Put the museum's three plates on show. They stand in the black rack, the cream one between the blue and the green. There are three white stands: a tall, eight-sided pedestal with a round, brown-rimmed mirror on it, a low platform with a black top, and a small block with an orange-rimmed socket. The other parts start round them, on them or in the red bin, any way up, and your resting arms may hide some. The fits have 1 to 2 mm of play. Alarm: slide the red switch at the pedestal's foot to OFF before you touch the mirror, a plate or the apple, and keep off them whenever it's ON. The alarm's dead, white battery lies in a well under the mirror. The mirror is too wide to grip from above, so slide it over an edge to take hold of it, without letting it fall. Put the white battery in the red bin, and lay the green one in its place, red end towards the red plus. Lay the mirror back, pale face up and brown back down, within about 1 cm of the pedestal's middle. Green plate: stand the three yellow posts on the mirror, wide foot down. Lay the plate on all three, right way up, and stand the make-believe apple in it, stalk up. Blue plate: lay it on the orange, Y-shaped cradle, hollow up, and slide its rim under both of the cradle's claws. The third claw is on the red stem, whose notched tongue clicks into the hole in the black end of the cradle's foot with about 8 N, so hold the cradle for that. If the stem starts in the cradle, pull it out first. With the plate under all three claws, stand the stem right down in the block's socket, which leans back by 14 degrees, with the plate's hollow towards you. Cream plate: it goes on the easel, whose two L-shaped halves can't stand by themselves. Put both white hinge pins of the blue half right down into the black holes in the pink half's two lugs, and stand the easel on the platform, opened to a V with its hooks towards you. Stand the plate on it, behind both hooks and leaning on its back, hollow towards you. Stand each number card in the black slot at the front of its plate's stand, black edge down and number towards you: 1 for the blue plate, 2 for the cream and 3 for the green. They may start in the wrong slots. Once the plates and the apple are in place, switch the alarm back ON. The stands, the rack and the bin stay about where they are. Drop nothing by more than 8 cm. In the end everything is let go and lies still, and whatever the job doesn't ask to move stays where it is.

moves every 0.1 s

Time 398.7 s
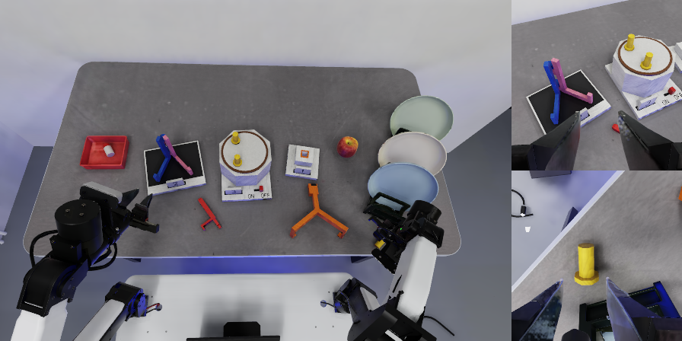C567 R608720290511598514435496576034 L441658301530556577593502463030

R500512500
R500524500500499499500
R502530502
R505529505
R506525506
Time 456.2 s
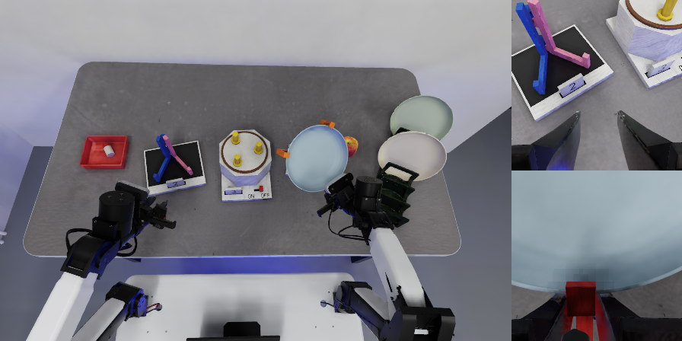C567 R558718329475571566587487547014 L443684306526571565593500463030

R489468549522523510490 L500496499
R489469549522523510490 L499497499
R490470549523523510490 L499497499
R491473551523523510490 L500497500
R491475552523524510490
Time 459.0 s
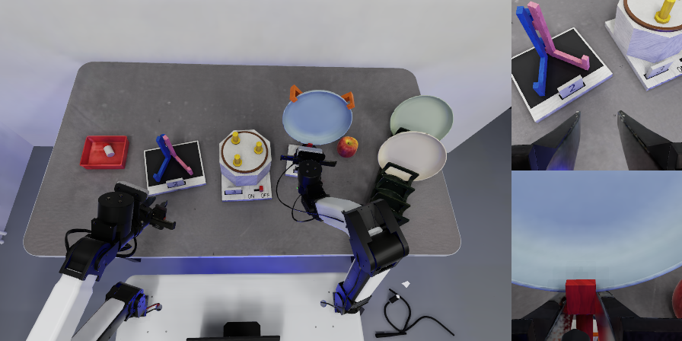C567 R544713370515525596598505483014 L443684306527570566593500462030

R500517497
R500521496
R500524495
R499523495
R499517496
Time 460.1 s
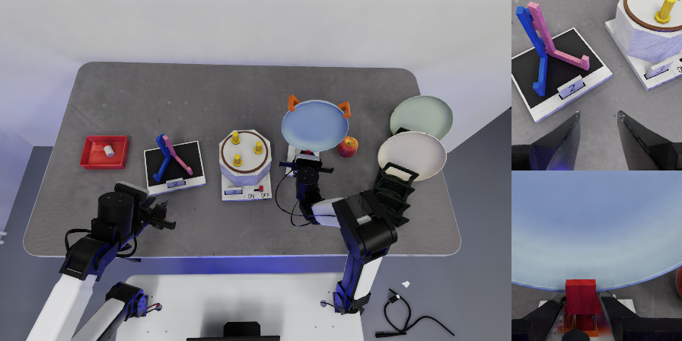C567 R544721369516525596598504482014 L443684306527570566593500462030

R499503499
R500503499
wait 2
R500502500
R500504499
R500505499
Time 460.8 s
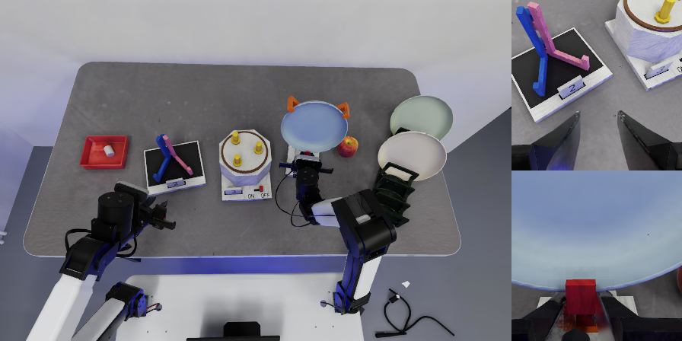C567 R544722368516525596598504483014 L443684306527570566593500462030

R500504499
R500504499
R500503499
R500504499
R500504499
R500504499
R499504499
R499503500
R500500500500500500490
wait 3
R500500500500500500516
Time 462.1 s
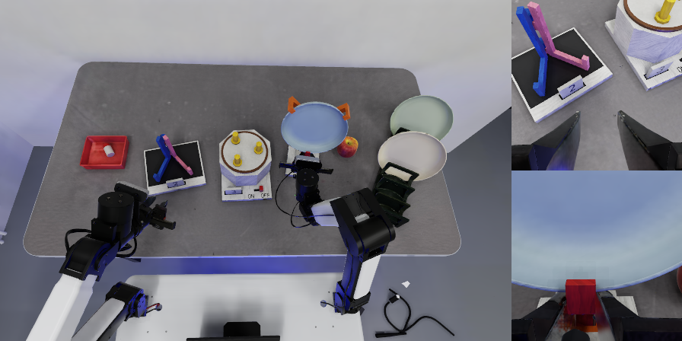C567 R544722368516524596598505483014 L443684306527570566593500462030

R500500500500500500516
R500500500500500500513
hold
R498496486
R496494472
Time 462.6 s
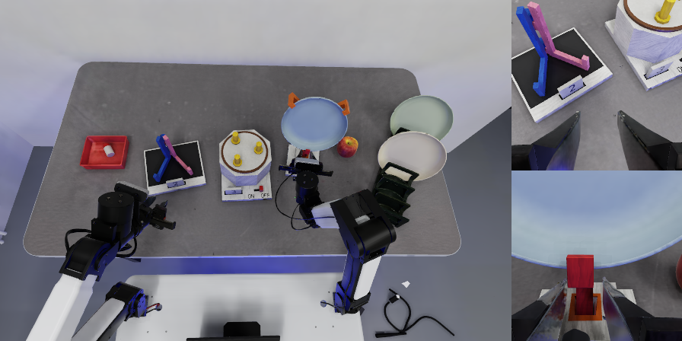C567 R543723364515525596599504484028 L443684306527570566593500462030

R496488462
R500485459
R525481470500500501500
R549478483499498501500
R563479491498496500500
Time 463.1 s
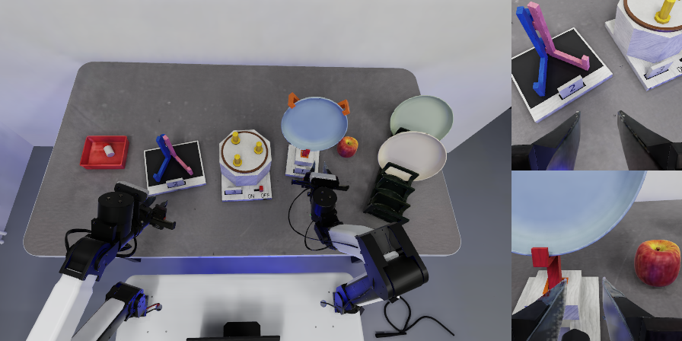C567 R555715351514525596599505484028 L443684306527570566593500462030

R561483493496493499500
R561485493495491500500
R560488491494490500500
R560489490493489501500
R559489490492489502500
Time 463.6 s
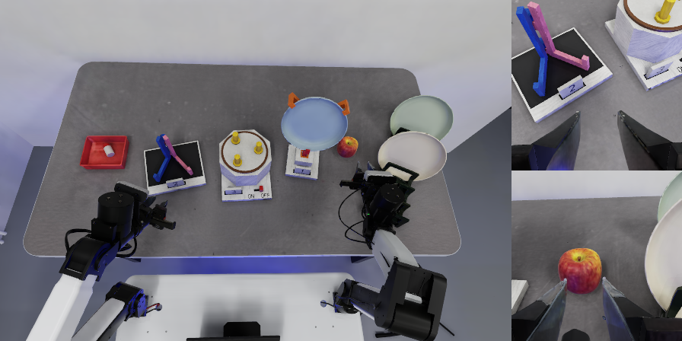C567 R588709347505534594600506493028 L443684306527570566593500462030

R559491488492489502500
R559493487492488502500
R561496486493488502500
R560495486494488502500
R561496486496489502500
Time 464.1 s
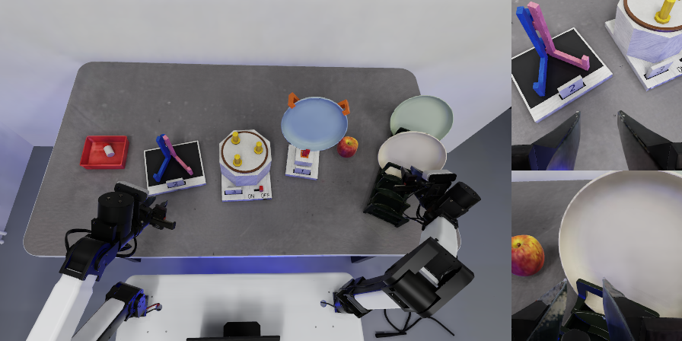C567 R619706342490545589599511506028 L443684306527570566593500462030

R560496486498489501500
R560498485500489501500
R559498486502489501500
R547498488503491501500
R534498491503493501500
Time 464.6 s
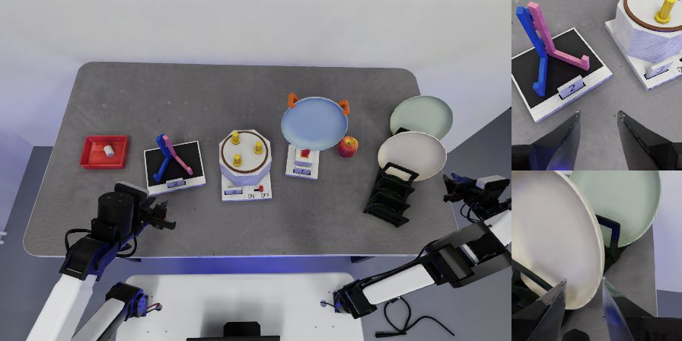C567 R649706337478545587597513518028 L443684306527570566593500462030

R516496496502495501500
R503497499501497501500
R498497500
R500496501
R500496501
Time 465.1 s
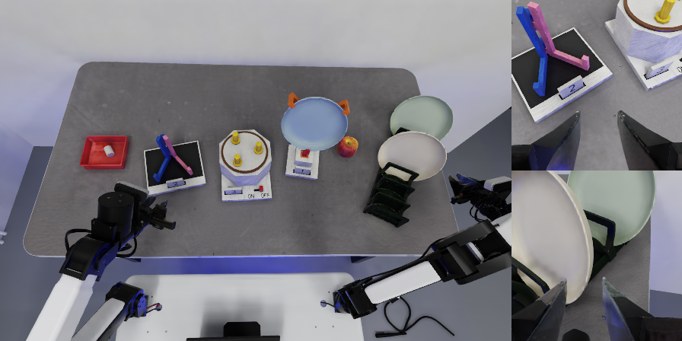C567 R651706336475544586597514521028 L443684306527570566593500462030

R500496501
R500498500
hold
hold
hold
R499504511501500499500
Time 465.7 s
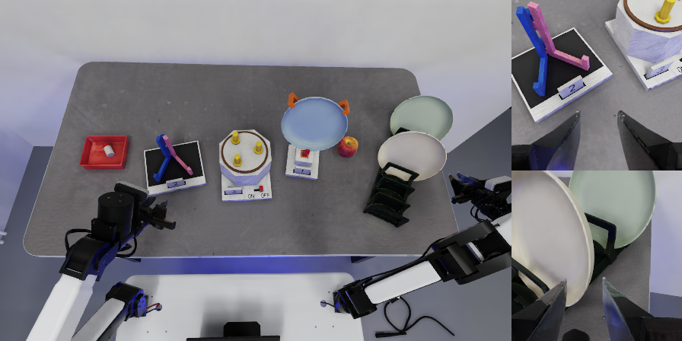C567 R651706336475543586597513522028 L443684306527570566593500462030

R498509523
R496513530501500500500
R495514529
R497514524
R497513522
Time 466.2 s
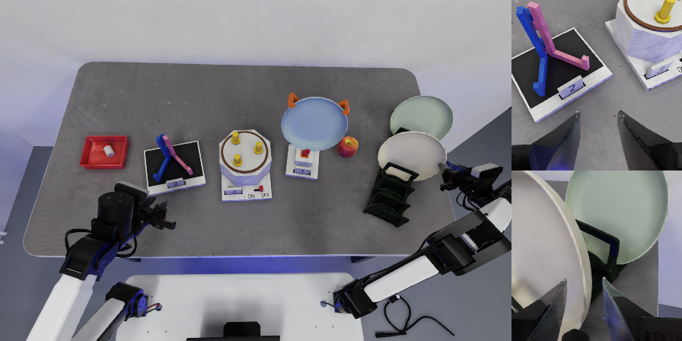C567 R648710349473541587596512524028 L443684306527570566593500462030

R499509513
R501505505
R503503499
R502504499
R502504499
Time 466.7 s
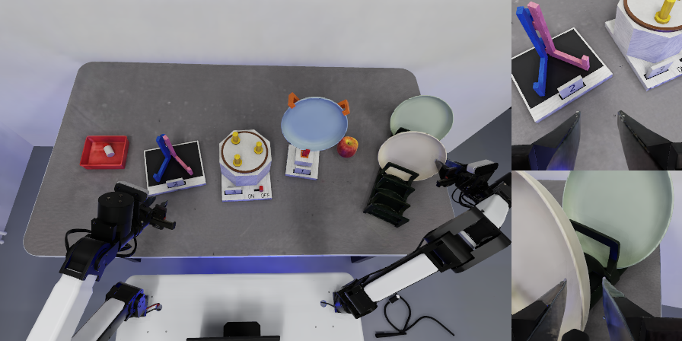C567 R647711351474542587597512523028 L443684306527570566593500462030

R501503499
hold
R500501500500500499472
R501500500501500499472
R500500500501500500484
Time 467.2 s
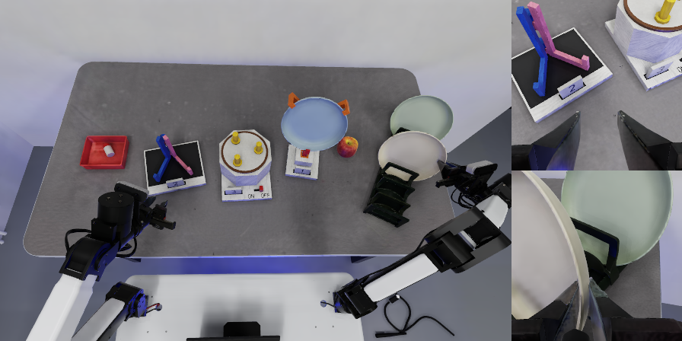C567 R648712351474542587597513522007 L443684306527570566593500462030

R500499500500500500494
R500499500500500499494
R500499500500500499494
R502487504502500499494
R503474507503500498494
R505462510504500497494
R505455511506500497494
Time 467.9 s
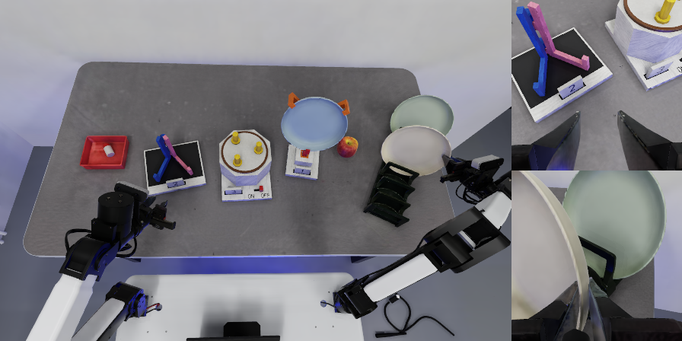C567 R649704354476540588597510522007 L443684306527570566593500462030

R505459509505500498494
R502463509505499499494
R499476506503499500494
R497488503
R496495501
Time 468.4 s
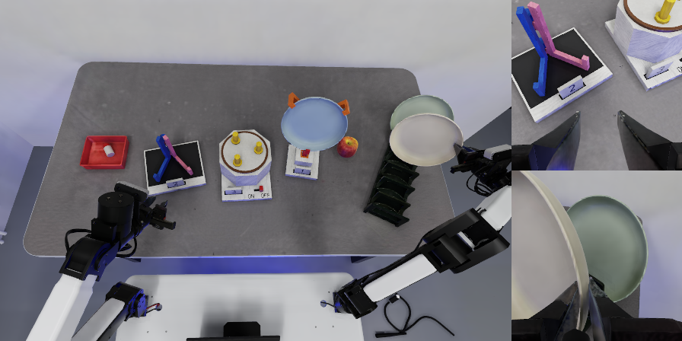C567 R651695356477538590597506522007 L443684306527570566593500462030

R497495500
R497494501
R497494501
R497495500
R498496500
R499497500
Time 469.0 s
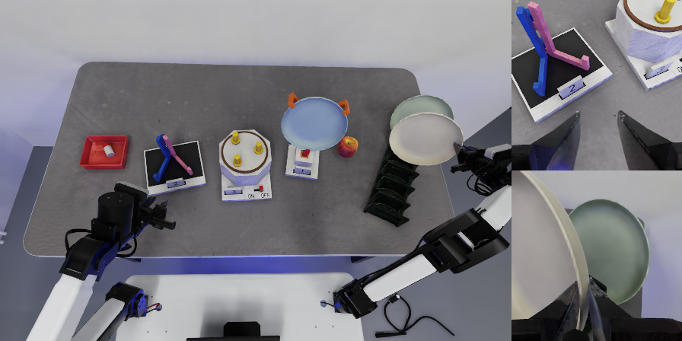C567 R650694357476537590597507523007 L443684306527570566593500462030

hold
hold
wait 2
R483495498501496500494
R466490496501493501494
R449485494502489501494
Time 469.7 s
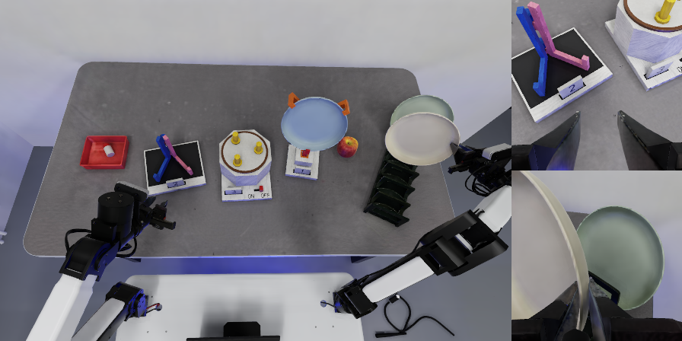C567 R643690355472535589596508528007 L443684306527570566593500462030

R440485494502487501494
R438486494502487501494
R438486494501488501494
R438487496501489501494
R438487496501490501494
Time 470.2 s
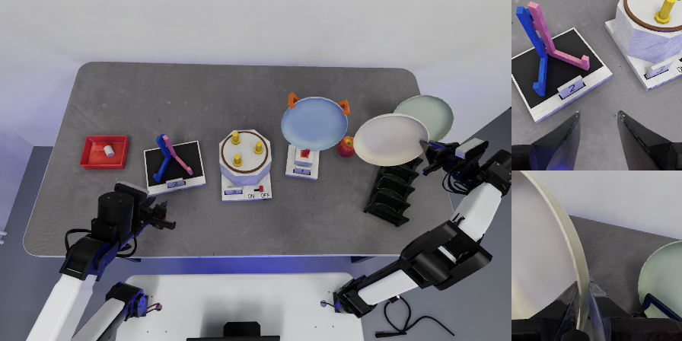C567 R614681351454532583589507546007 L443684306527570566593500462030

R438488498501491501494
R440488499501492500494
R441489501500494500494
R442491502499496499494
R442492504499497499494
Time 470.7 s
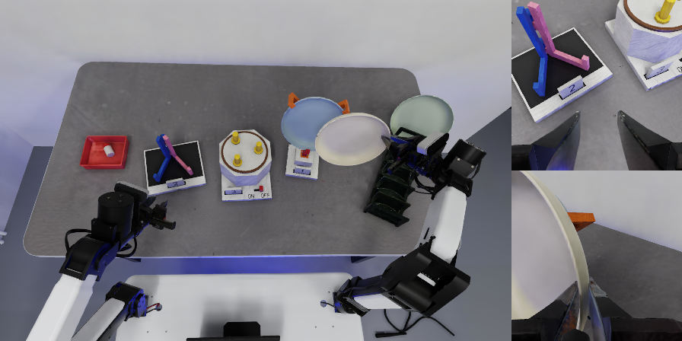C567 R584674349443531576581506558007 L443684306527570566593500462030

R443491505499498499494
R444491506498499499494
R445491505498499499494
R445492506499499499494
R444492506499499499494
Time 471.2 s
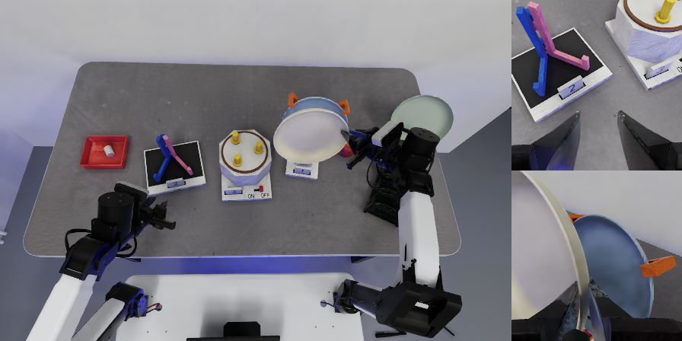C567 R554669349438532571576506564007 L443684306527570566593500462030

R444491506499499499494
R445490506500500499494
R445489508501500498494
R445488509502500498494
R445493510502499498494
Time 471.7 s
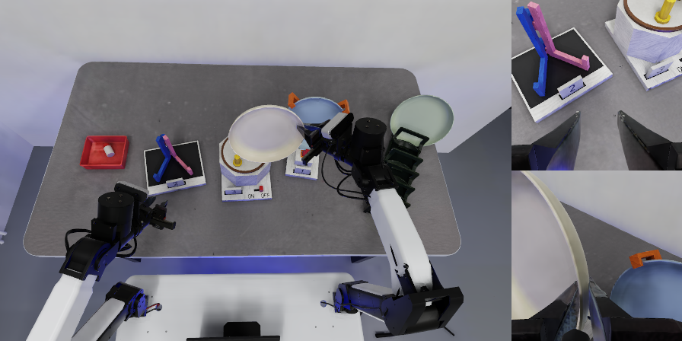C567 R525665349433535566572506570007 L443684306527570566593500462030

R445498510503499498494
R445502511504499498494
R444504512505499498494
R445508513506499498494
R445512512506499497494
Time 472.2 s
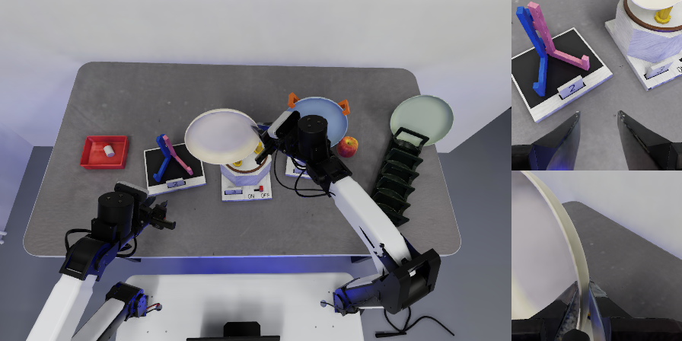C567 R496670351429535561566501575007 L443684306527570566593500462030

R447516513507499497494
R447518513508498498494
R448519514509498498494
R448520514509498497494
R448520513509498497494
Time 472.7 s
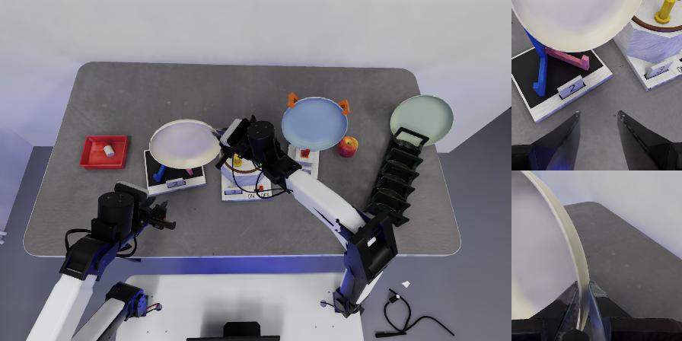C567 R470682353426534557559493581007 L443684306527570566593500462030

R448521513509498498494
R455518512508498498494
R463514511508499498494
R481505509506501499494
R494499507504502500494
